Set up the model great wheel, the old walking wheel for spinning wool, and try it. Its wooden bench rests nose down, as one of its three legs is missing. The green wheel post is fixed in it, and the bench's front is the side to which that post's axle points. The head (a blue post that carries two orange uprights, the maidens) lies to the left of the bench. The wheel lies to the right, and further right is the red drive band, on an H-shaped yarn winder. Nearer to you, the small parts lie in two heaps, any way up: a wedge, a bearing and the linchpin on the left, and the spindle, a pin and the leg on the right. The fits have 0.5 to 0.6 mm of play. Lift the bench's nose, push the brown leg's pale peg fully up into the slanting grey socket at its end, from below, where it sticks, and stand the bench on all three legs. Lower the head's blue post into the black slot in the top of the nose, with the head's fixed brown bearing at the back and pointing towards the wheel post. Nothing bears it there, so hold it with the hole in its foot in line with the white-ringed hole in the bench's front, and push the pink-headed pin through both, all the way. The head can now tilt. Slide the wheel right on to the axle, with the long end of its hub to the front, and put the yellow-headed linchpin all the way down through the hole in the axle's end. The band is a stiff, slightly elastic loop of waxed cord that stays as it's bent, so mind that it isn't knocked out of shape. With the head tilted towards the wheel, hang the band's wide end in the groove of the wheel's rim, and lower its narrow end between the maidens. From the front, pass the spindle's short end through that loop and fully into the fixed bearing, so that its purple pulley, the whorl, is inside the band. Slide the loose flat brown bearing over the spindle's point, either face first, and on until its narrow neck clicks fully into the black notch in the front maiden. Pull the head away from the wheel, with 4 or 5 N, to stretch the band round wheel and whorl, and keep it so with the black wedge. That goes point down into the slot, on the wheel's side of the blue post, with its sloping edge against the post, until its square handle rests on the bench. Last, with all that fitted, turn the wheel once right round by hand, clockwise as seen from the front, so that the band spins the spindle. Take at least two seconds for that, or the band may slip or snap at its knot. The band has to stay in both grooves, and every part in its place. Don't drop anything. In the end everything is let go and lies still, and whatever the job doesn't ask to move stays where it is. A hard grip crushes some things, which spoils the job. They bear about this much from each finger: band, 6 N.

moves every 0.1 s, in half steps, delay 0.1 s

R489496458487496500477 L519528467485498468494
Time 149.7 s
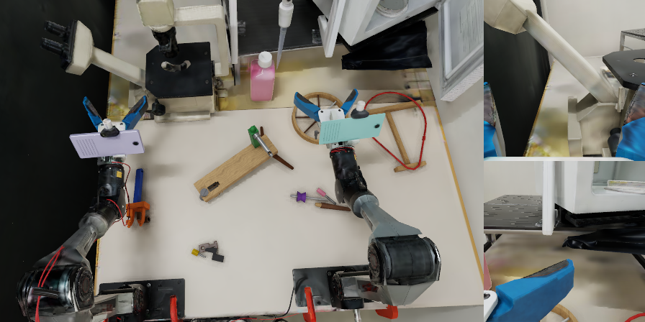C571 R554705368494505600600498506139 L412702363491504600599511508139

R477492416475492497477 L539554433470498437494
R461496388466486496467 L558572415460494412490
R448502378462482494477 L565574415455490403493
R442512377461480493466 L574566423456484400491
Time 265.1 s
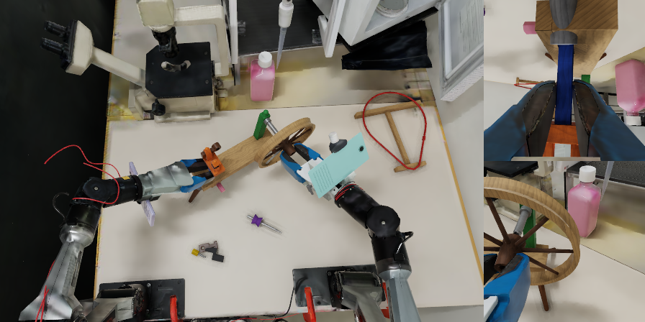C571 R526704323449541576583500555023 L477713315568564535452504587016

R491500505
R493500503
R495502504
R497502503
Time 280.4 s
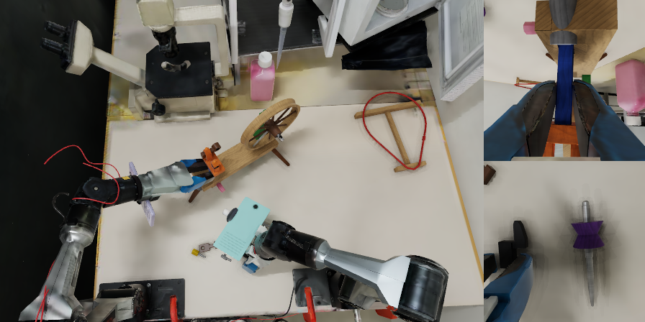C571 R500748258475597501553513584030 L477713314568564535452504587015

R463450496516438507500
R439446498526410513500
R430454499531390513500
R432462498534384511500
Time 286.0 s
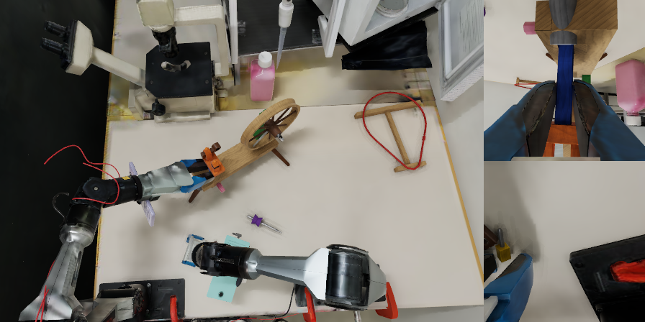C571 R457749261475597506471499404030 L477713314568564535452504587015

R500500500500500500469
R500500500500500500469
R500500500500500500484
R500500500500500500486
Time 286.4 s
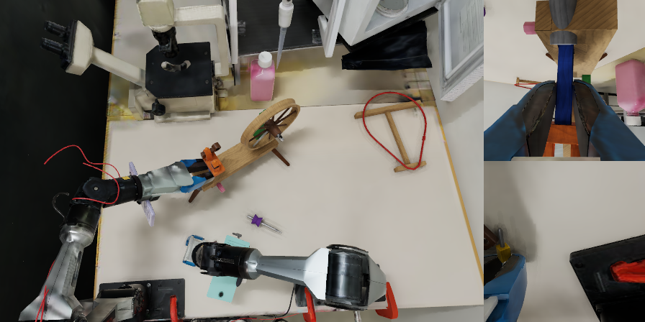C571 R458749261475597506471499404014 L477713314568564535452504587015

R500500500500500500486
R500500500500500500486
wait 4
R507476502497506500490
R514454502496512501490
R550438508485540504490
R578430514475566507490
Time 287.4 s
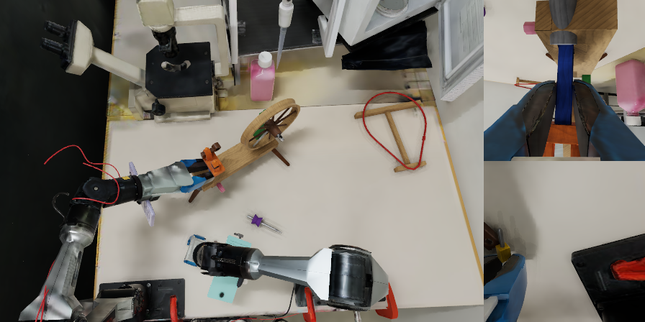C571 R459748262477597506470499405014 L477713314568564535452504587015

R601442524468588508490
R616458530465596505490
R617474534464598503490
R614480537465598505490
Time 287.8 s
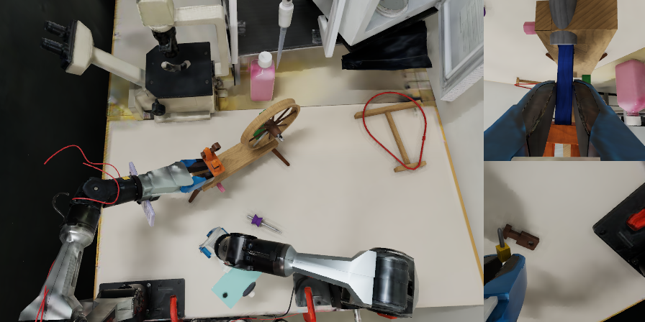C571 R474737267474596505429484431014 L477713314568564535452504587015

R610488535467600503490
R607492535468600505490
R604498534468600505490
R603502533471598505490
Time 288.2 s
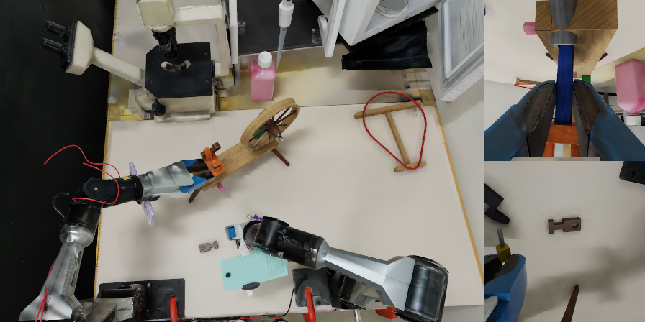C571 R491734274473596505405474483014 L477713314568564535452504587015

R599506531471598505490
R597508528471598505490
R591508524472598507490
R589510521472600507490
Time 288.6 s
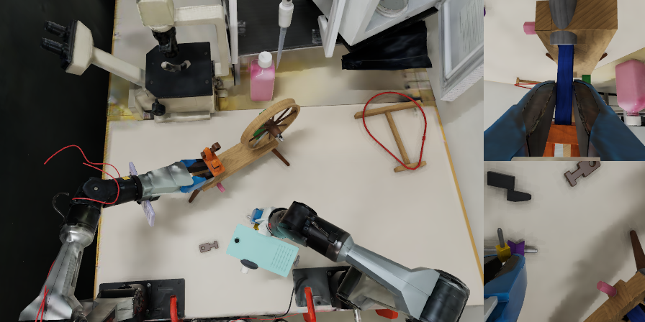C571 R507735282473596507412472540014 L477713314568564535452504587015

R586512518472600507490
R585512517472600507490
R580512513472598507490
R576512511473598508490
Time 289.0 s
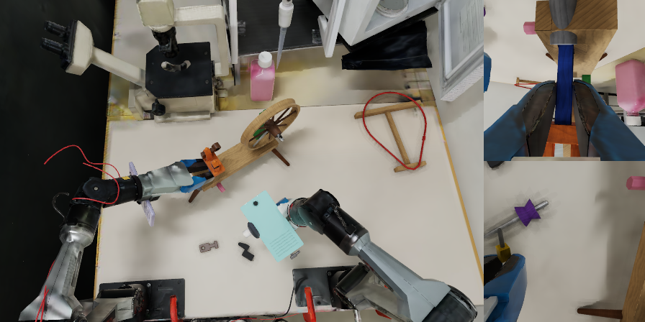C571 R522737287475596511450478584014 L477713314568564535452504587015

R572512509473598508490
R567512507473598508490
R563512506473598508490
R561516505471598508490
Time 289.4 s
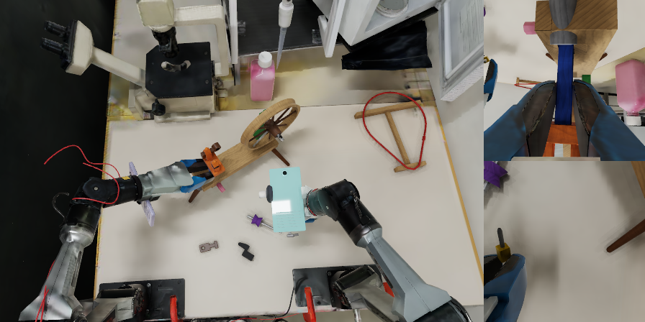C571 R534738292477596514503487599014 L477713314568564535452504587015

R555518505469600509490
R551514506469598509490
R543510512469598512490
R535508515469598512490
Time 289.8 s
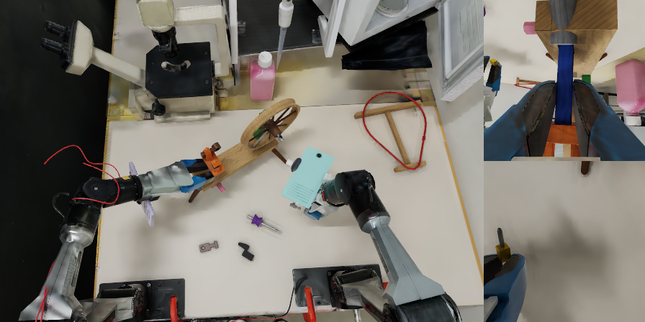C571 R545741294482598512557501582014 L477713314568564535452504587015

R525510518465598510490
R515512519462596510490
R506518513469574509490
R498522507476550509490
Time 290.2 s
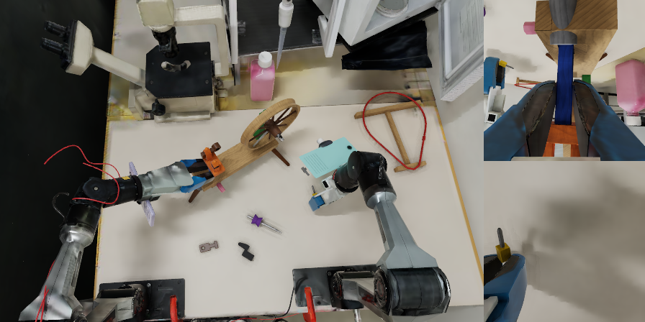C571 R550744298483598505591514540014 L477713314568564535452504587015

R492526499485526507490
R492528499491512505490
R491518502497506505490
R493510498498504504490
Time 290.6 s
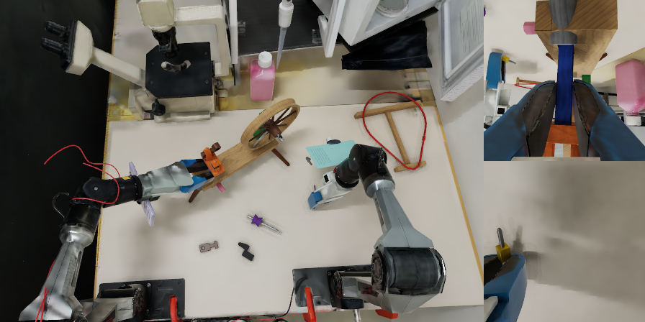C571 R551748298482598500595517525014 L477713314568564535452504587015

R492504493
R492502491
R492500493
R492500493
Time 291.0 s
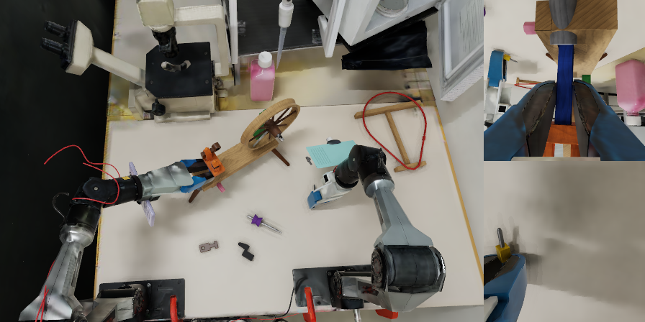C571 R551749299482598501595517524014 L477713314568564535452504587015

R494500492
R497500493
R498500494
R499500496
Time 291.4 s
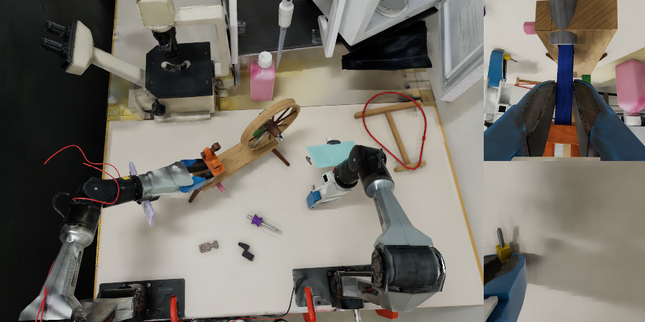C571 R550749299481598501596519523014 L477713314568564535452504587015

R499500496
R499500496
R500500497497500500518
R500500500498500501518
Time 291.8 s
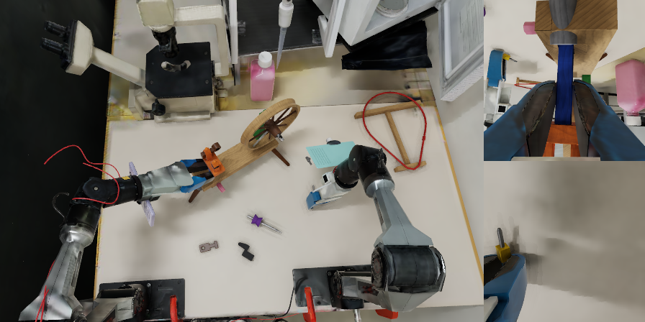C571 R550749298480598500595519523015 L477713314568564535452504587015

R500500500500500500513
R504500505
R505502503
R505502503
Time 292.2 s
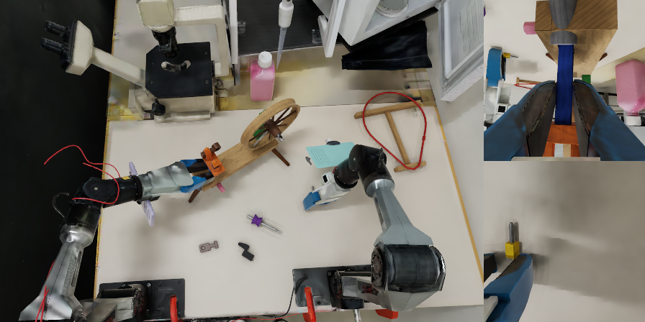C571 R549749298479598499595520522030 L477713314568564535452504587015

R504500505
R503500503
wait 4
R504486502504500499500
R508470501509502498500
R508470501520506497500
R505474496530508496500
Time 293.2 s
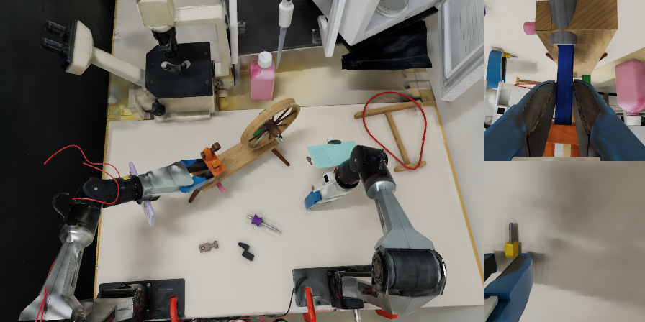C571 R550748298481598501595519523030 L477713314568564535452504587015

R501484492536510497500
R499488496539512497500
R497488500542512497500
R497488503542510497500
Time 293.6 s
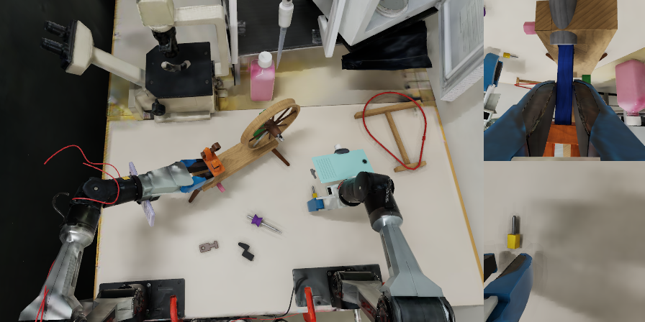C571 R551745297484596523597511521030 L477713314568564535452504587015

R497486503542510497500
R497486503543510496500
R496484501543512499500
R496484501543512499500
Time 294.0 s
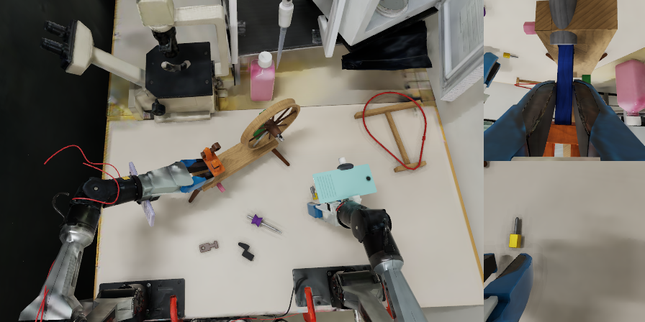C571 R552744296489589545598503518030 L477713314568564535452504587015

R495486504528508500500
R496490508515506503500
R496490508508502504500
R493494503
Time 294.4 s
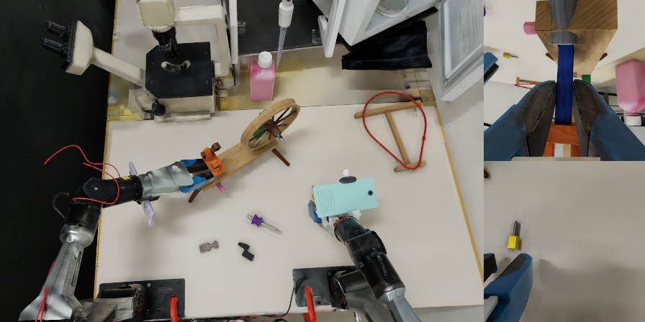C571 R552743296493582557599498514030 L477713314568564535452504587015

R493496503
R493496503
R494496502
R496496501
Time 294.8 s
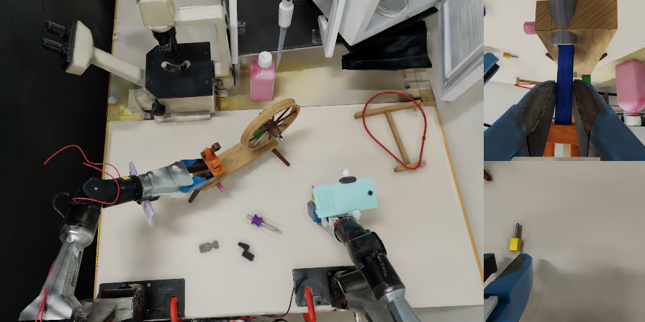C571 R552742296492581558599499515030 L477713314568564535452504587015

hold
hold
hold
R496510511499502498500
R493516521499504498500
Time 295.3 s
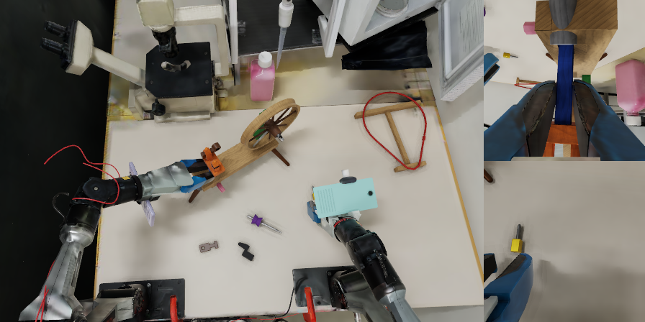C571 R551742297492580559599500514030 L477713314568564535452504587015

R490516526
R493520523500504497500
R497520518
R497518515
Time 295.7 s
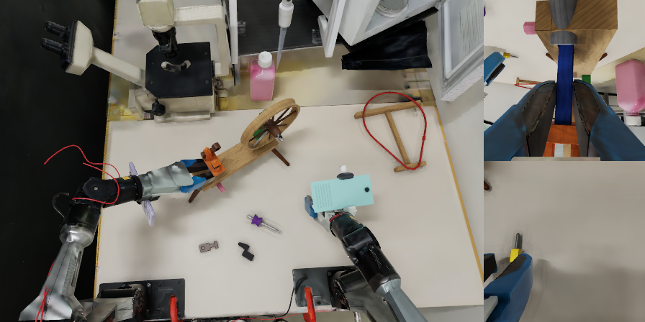C571 R550744300493580560599500511030 L477713314568564535452504587015

R498514510
R499514508
R499516508
R499518508
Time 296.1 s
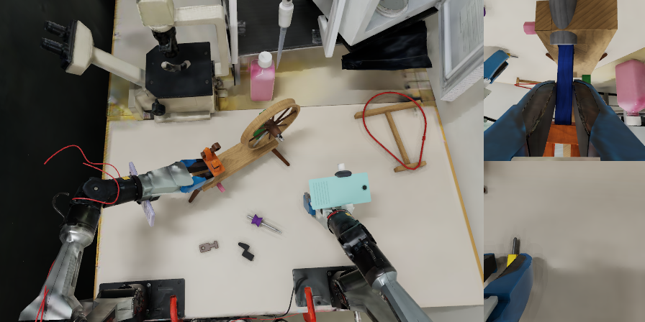C571 R550746302494580560599500511030 L477713314568564535452504587015

R499514506
R503510503
R504508499
R504506499
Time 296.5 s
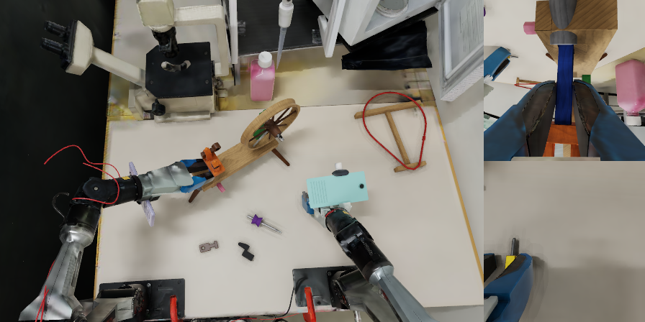C571 R549748303494580559599500511030 L477713314568564535452504587015

R504506499
R504504499
R504504499
hold
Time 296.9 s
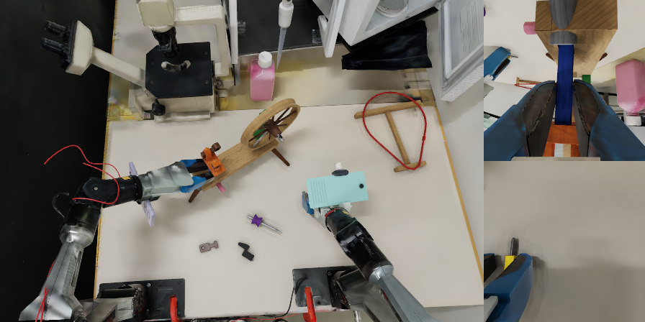C571 R549748303494580559599499512030 L477713314568564535452504587015

R502502499499500498469
R500500500499500498469
R500500500500500500484
R499500498500500500490
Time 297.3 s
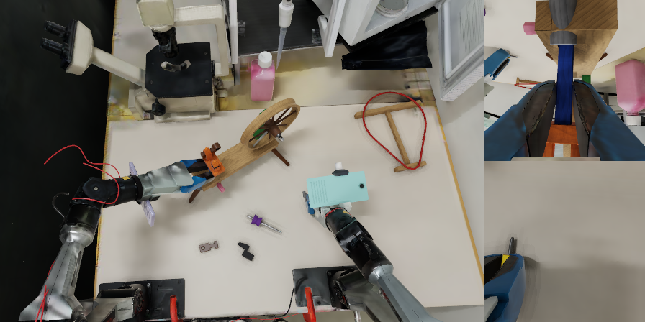C571 R550748303495581559599499511011 L477713314568564535452504587015

R497500500500498500490
R499500498500500500490
hold
hold
hold
